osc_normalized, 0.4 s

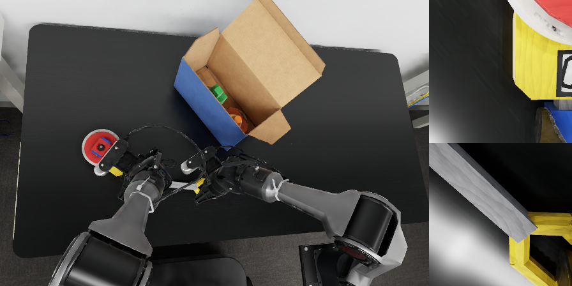R 233 -16 20, -2 1 -100, 51 -86 -2, 0. L 292 178 20, 22 13 -97, 74 -66 8, 27. Camera 163 197 850, 22 -27 -94, -12 -96 25

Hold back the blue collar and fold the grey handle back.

[-0.001, 0.003, 0.001, -0.005, -0.006, 0.006, 1.00, 0.002, -0.001, 0.001, -0.010, -0.008, 0.009, 1.00]
